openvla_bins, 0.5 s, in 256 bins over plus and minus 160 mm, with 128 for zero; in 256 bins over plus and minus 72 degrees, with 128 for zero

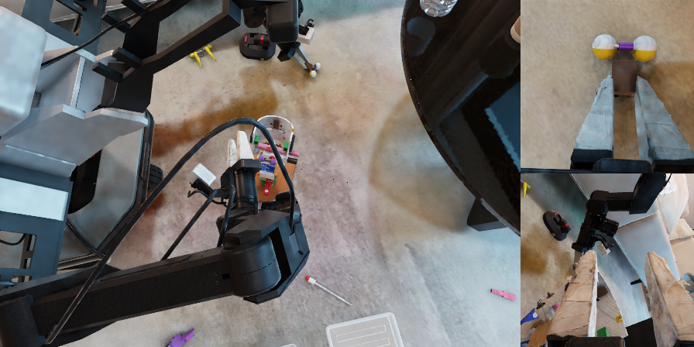R -49 -69 741, -12 -93 34, 46 -35 -81, 35. L 140 -359 1136, 65 51 56, -44 86 -28, 19. Camera 987, 0 -33 -94

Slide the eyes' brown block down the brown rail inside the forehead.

190 135 142 119 72 151 176 112 191 47 163 106 163 0
